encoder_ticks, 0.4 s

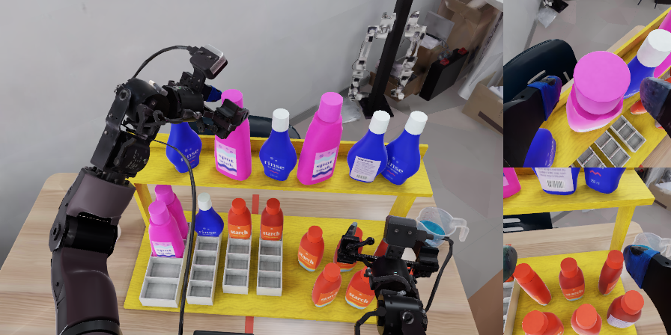R joints -23 39 14 134 37 -25 -27, 318 -248 314, 95 -10 -30, -11 -99 0, 90. L joints -89 -24 40 66 -68 -11 69, 471 41 479, 63 -59 -51, -68 -73 0, 67. Camera -79 -25 940, 65 4 -76, 5 -100 0
1787,2496,2207,3569,2467,1760,1737,90,1031,1779,2502,2798,1270,1921,2832,67

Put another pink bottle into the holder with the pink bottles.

1787,2496,2207,3569,2467,1760,1737,90,1033,1778,2501,2802,1271,1923,2825,26
